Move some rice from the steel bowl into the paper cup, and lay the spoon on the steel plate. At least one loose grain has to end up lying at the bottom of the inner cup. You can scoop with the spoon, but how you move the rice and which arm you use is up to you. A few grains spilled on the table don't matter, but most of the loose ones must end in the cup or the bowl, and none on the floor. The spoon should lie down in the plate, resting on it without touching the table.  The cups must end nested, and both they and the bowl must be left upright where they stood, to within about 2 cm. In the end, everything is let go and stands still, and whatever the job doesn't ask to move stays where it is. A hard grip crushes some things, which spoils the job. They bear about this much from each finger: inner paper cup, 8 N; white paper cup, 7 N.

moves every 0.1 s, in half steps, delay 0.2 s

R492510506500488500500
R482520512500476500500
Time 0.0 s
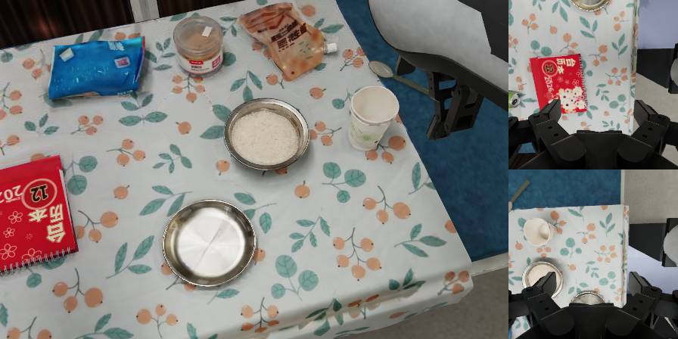C561 R549632343503600498524497403085e575547230 L428632314499600499522499403085e455547199

R464542525499454502500
R449564536498436501500
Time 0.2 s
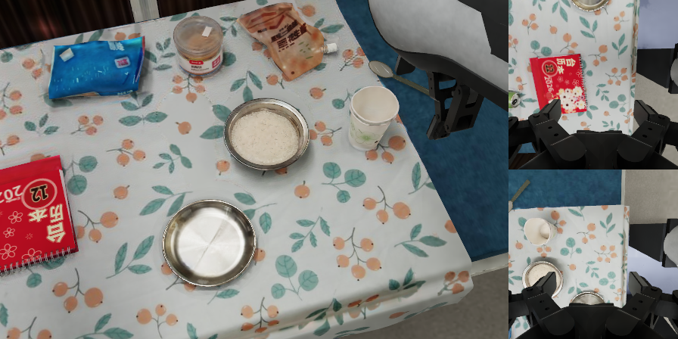C561 R548632344503600499527498404085e576547230 L428632314499600499522499403085e455547199

R429592549496426501500
R418612559496420499500
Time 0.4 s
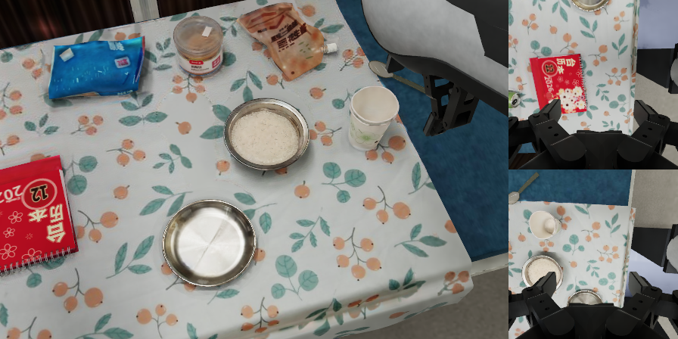C561 R544636347502600501545500411085e576545235 L428632314499600499522499403085e455547199

R407628568494418498500
R403636573495418496500
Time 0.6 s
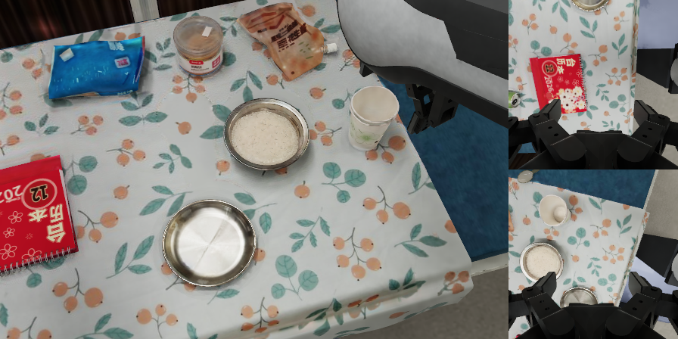C561 R539640350501600501558501418085e576543241 L428632314499600499522499403085e455547199

R405634576495418496500
R408628581495418496500
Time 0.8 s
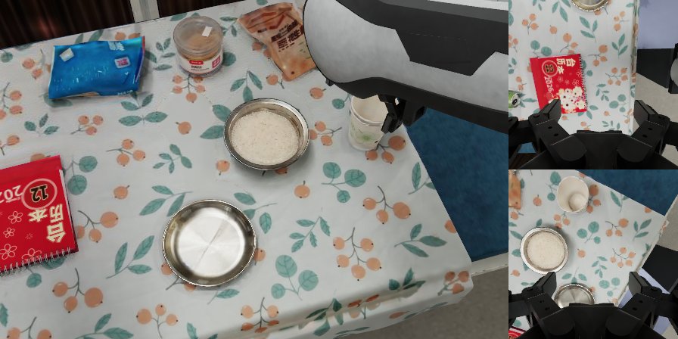C561 R531650354500600502574501433085e573540251 L428632314499600499522499403085e455547199

R419624576495418496500
R430622568497418497500
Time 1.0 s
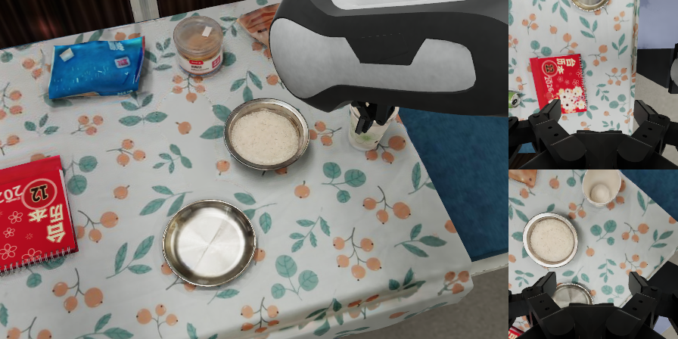C561 R524659359500600501586501450085e568539263 L428632314499600499522499403085e455547199

R446618554497418497500
R457614542496420499500
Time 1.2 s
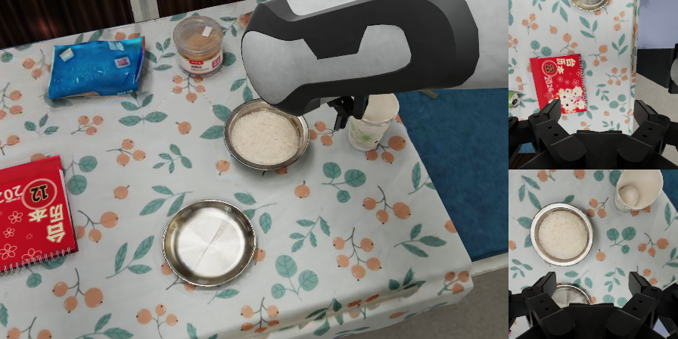C561 R518667363500600501595500469085e563540275 L428632314499600499522499403085e455547199

R469602529498422499500
R478592521498426499500
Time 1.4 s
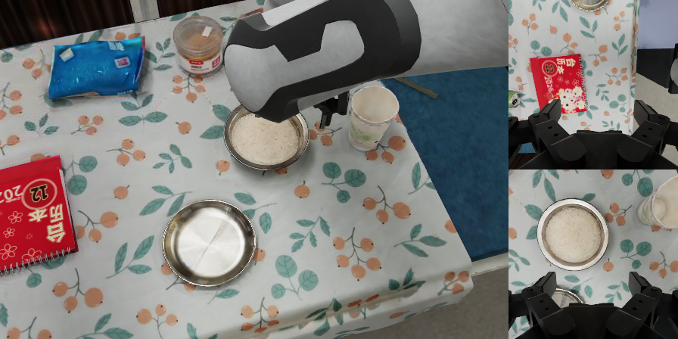C561 R515676366500600501600500490085e558541283 L428632314499600499522499403085e455547199

R482576512498446501500
R483564508498466501500
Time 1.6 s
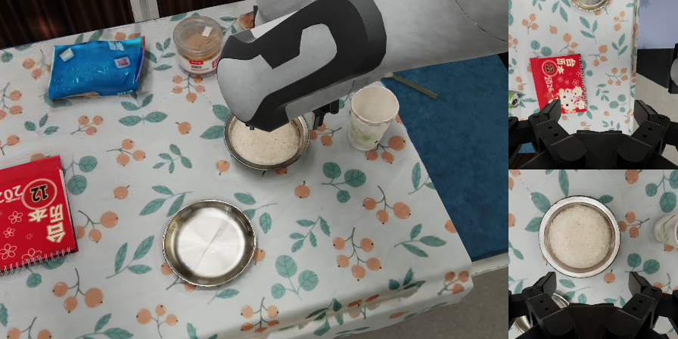C561 R514683368500600501600500510085e555544289 L428632314499600499522499403085e455547199

R486548505498482501500
R488536505499490502500
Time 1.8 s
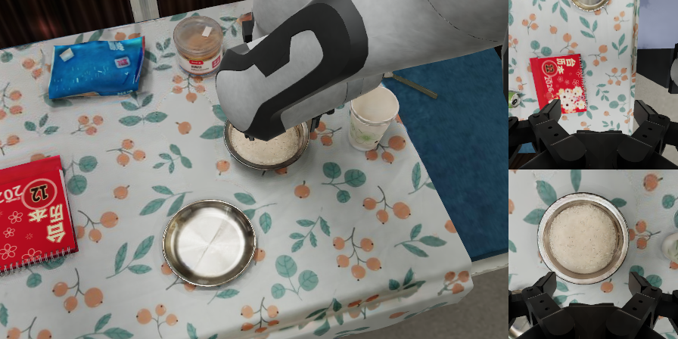C561 R513687368501600500598499521085e553545293 L428632314499600499522499403085e455547199

R491524504
R491516504
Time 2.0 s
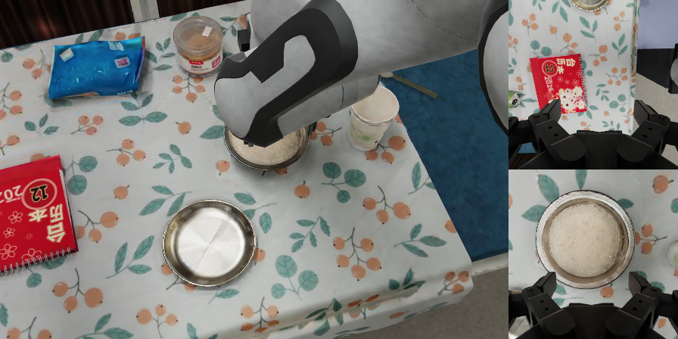C561 R513690369501600500597499523085e552546295 L428632314499600499522499403085e455547199

R493512502
R493510502
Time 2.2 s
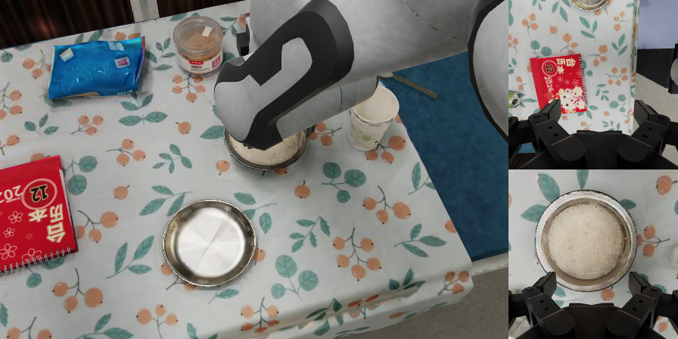C561 R513691369500600500597500524085e551547296 L428632314499600499522499403085e455547199

R493510502
R493510502
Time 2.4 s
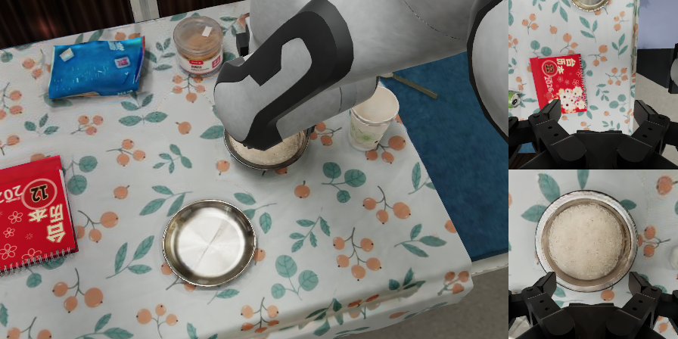C561 R513690369500600501597500524085e551547296 L428632314499600499522499403085e455547199

R493510502
R494510500
R496510501
R498508501
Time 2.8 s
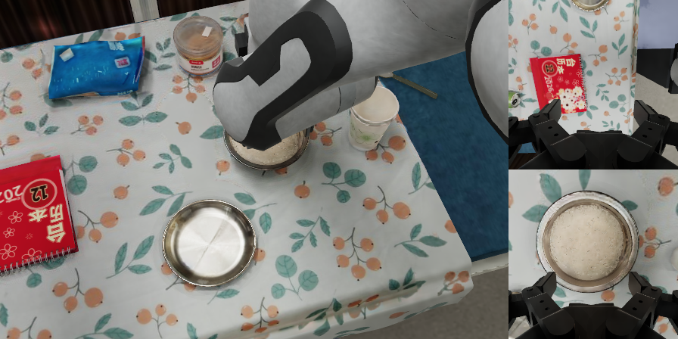C561 R512691369500600501597500525085e551547296 L428632314499600499522499403085e455547199

R499504502
hold
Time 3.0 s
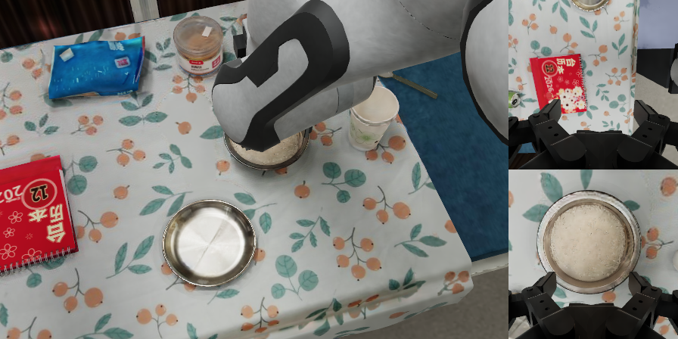C561 R512692369500600500597500525085e551547297 L428632314499600499522499403085e455547199

hold
hold
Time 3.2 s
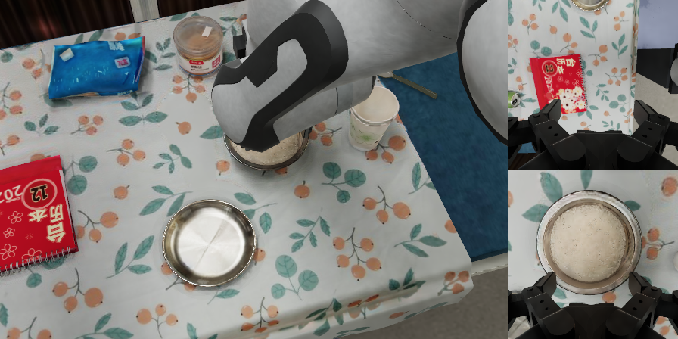C561 R512692369500600500597500525085e550547297 L428632314499600499522499403085e455547199

hold
hold
hold
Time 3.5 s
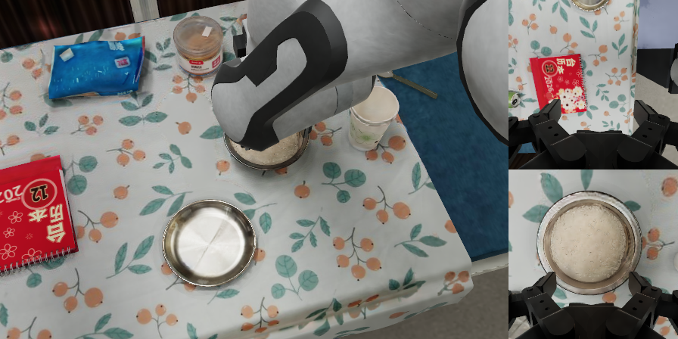C561 R512692369500600500597500525085e550547297 L428632314499600499522499403085e455547199

hold
hold
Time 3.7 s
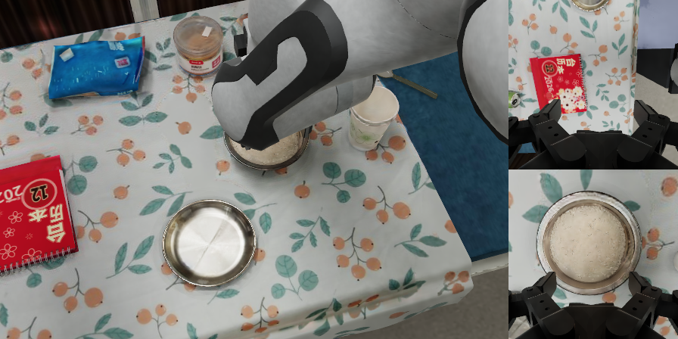C561 R512692369500600500597500525085e551547297 L428632314499600499522499403085e455547199

hold
R502502507500484500461
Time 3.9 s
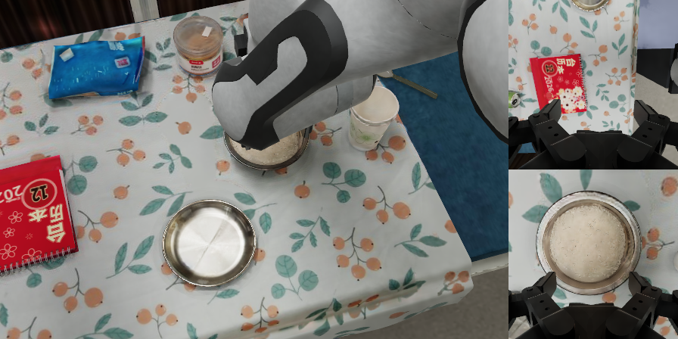C561 R512692369500600500597500525085e551547297 L428632314499600499522499403085e455547199

R505504514500466500461
R509506519500448500460
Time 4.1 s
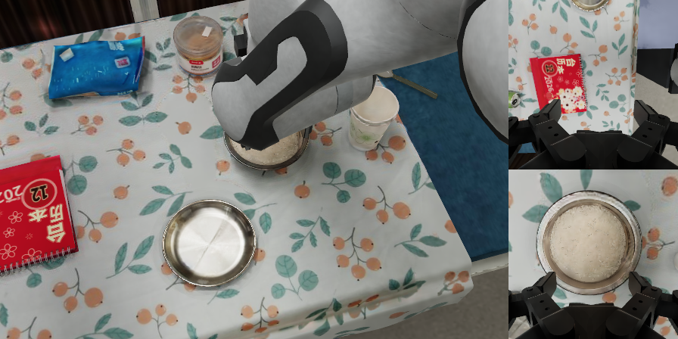C561 R512692369500600500596500529076e551547297 L428632314499600499522499403085e455547199

R510508523501438498460
R512508526501430498469
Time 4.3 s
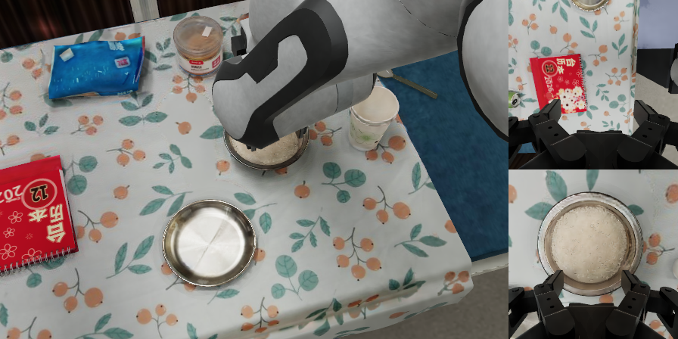C561 R512692370499600500592501539054e551548298 L428632314499600499522499403085e455547199

R510508525501428498481
R511508522501432498495
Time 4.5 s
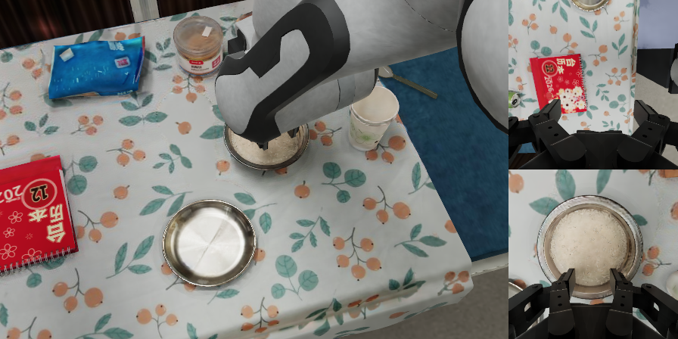C561 R513693372499600500584501554028e551548300 L428632314499600499522499403085e455547199

R509506519501436496500
R509512511501456496500
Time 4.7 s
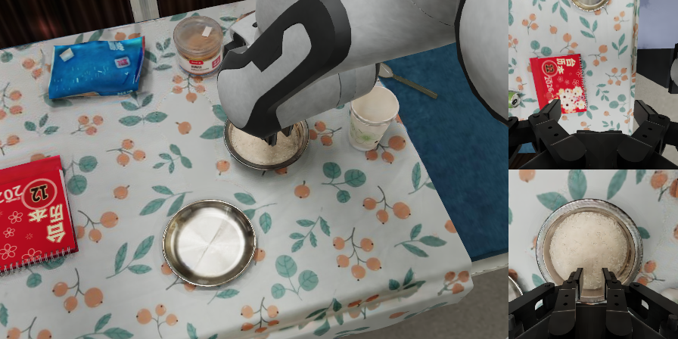C561 R513693374498600499573502568023e552549301 L428632314499600499522499403085e455547199

R510518503502474494500
R509522498502486494500
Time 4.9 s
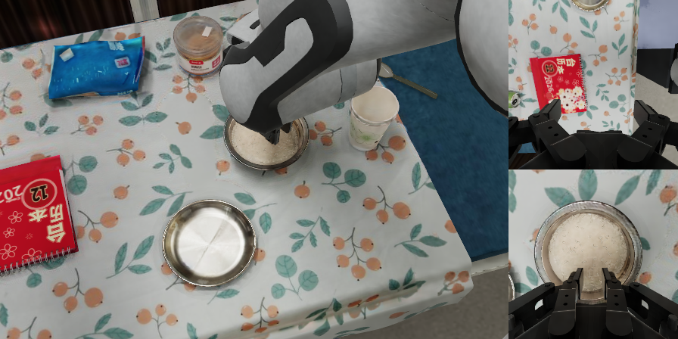C561 R514694375497600499563502578023e552549302 L428632314499600499522499403085e455547199

R507524496502492494500
R509520498502494494500
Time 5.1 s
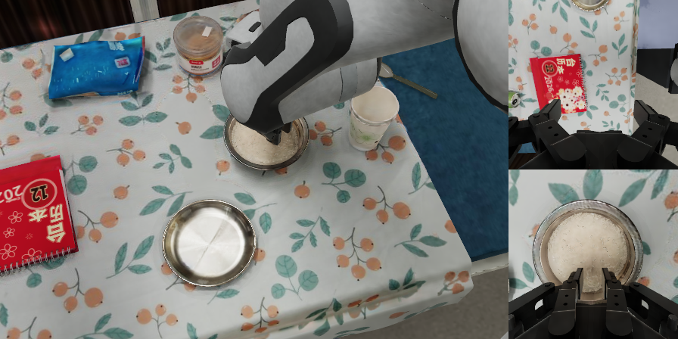C561 R514695374498600499561502580023e552550303 L428632314499600499522499403085e455547199

R509516498504496495500
R509512498504496495500
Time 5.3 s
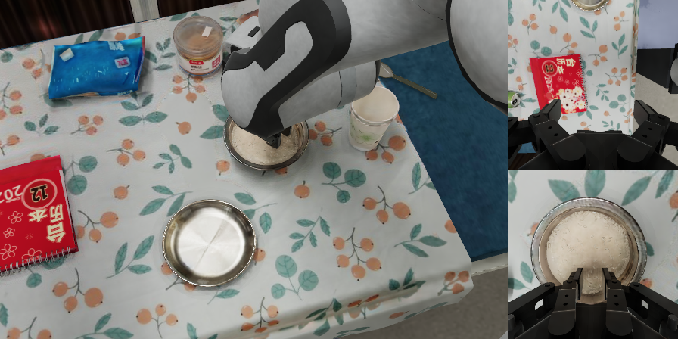C561 R514697374498600498560502580023e551551304 L428632314499600499522499403085e455547199

R509510498504496495500
R511510499504496495500
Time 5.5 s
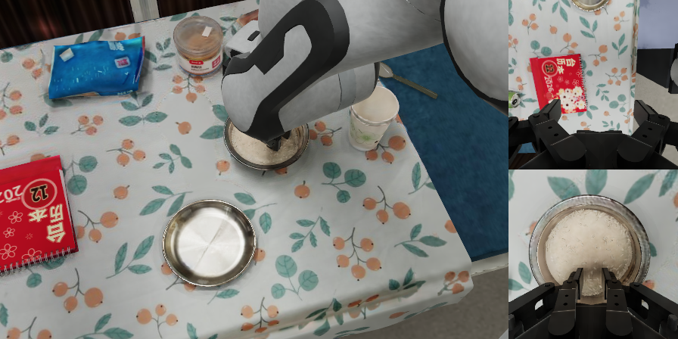C561 R514698374498600499560502580023e551551305 L428632314499600499522499403085e455547199

R511510497
R511508497
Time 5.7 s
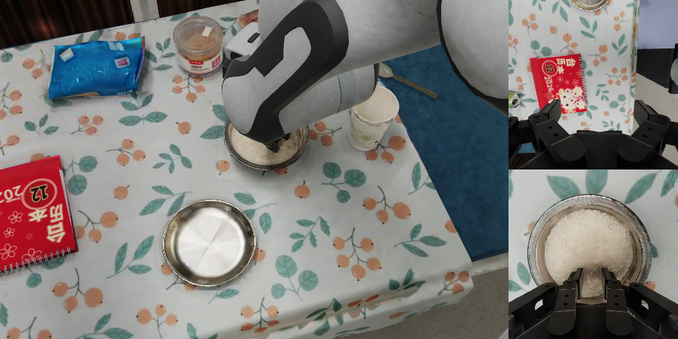C561 R514699374498600499559502580023e551552306 L428632314499600499522499403085e455547199

R511508497
R511508497
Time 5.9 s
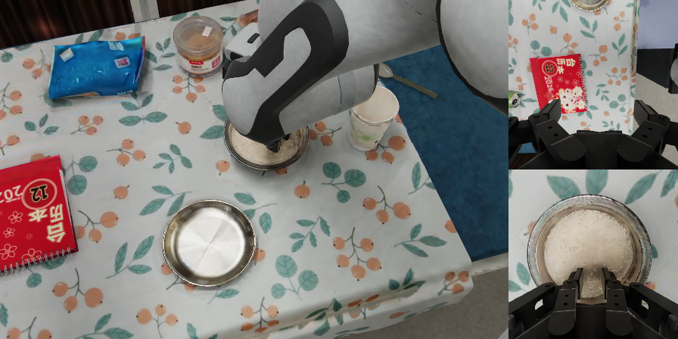C561 R514699374498600499559502581023e551552306 L428632314499600499522499403085e455547199

R511508497
R512508495
R512508495
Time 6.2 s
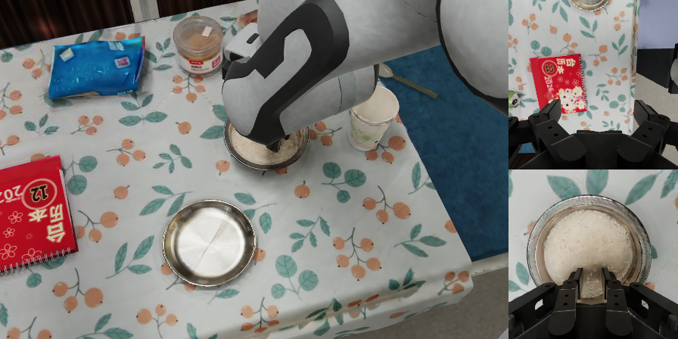C561 R514699374499600500558501582023e551552306 L428632314499600499522499403085e455547199

R510508494
R510508494
